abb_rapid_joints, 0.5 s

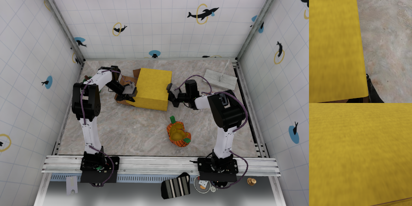R joints 22 112 51 25 -45 -27, 380 -41 73, 30 86 -42, 94 -33 -1, 0. L joints -8 122 91 -68 40 100, 354 152 81, -19 -62 -76, -97 25 3, 3. Camera -165 -14 946, 50 4 -87, 2 -100 -3
T_ROB_R: MoveAbsJ [21.6,112.1,51.2,24.8,-45.0,-26.7], vmax, fine, tool0;
T_ROB_R: g_MoveTo 0.0;
T_ROB_L: MoveAbsJ [-7.9,121.9,91.1,-68.1,40.1,100.1], vmax, fine, tool0;
T_ROB_L: g_MoveTo 2.7;

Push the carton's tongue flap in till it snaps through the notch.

T_ROB_R: MoveAbsJ [15.6,107.3,47.4,17.3,-50.6,-33.4], vmax, fine, tool0;
T_ROB_L: MoveAbsJ [-7.5,121.7,91.0,-67.2,39.6,100.0], vmax, fine, tool0;
T_ROB_L: g_MoveTo 0.0;
